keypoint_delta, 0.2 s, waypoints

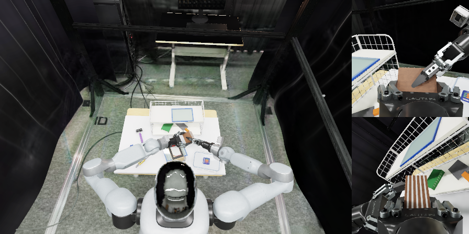R 107 1238 672, -78 30 55, 53 78 34, 44. L 108 1232 670, 83 37 42, 39 15 -91, 76. Camera 1406, 1 82 57, 100 -1 0

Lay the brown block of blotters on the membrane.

R500500500490485494510513506 L499501500495498513506502488
